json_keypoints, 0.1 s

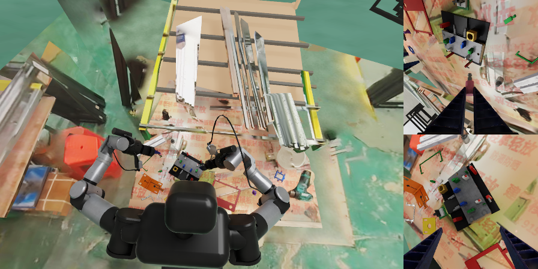R 371 -76 176, 17 53 -83, 54 -76 -37, 95. L 412 215 213, 8 -58 -81, 31 79 -53, 14. Camera 10 -49 1379, 42 1 -91, 5 -100 1
{"right": {"points": [351.0, -139.7, 275.4, 340.6, -32.9, 197.0, 401.9, -119.6, 154.3]}, "left": {"points": [403.1, 284.5, 310.6, 417.4, 228.2, 204.3, 407.0, 201.8, 222.2]}}

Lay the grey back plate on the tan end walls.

{"right": {"points": [358.4, -202.4, 298.1, 364.3, -78.0, 246.2, 401.7, -170.8, 174.4]}, "left": {"points": [402.3, 243.8, 277.5, 424.5, 188.5, 172.8, 413.7, 173.2, 180.6]}}
